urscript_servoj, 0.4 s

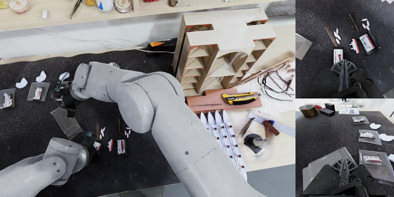R joints -177 114 109 -45 122 -3 35, 451 252 35, 1 68 -74, 100 -1 1, 0. L joints 60 -25 -24 -138 -113 47 65, 251 127 19, 23 -14 -96, -50 -87 1, 1. Camera 97 -43 769, 42 -6 -90, -15 -99 0
servoj([-3.0921, 1.9894, 1.9095, -0.7879, 2.1316, -0.0560, 0.6190]) # right
rq_move(255) # right
servoj([1.0435, -0.4366, -0.4214, -2.4020, -1.9734, 0.8223, 1.1360]) # left
rq_move(251) # left

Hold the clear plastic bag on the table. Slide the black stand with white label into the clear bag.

servoj([-3.0948, 1.9924, 1.9065, -0.7918, 2.1301, -0.0511, 0.6167]) # right
servoj([1.0164, -0.4697, -0.4679, -2.4128, -2.1864, 0.5586, 1.3891]) # left
rq_move(255) # left
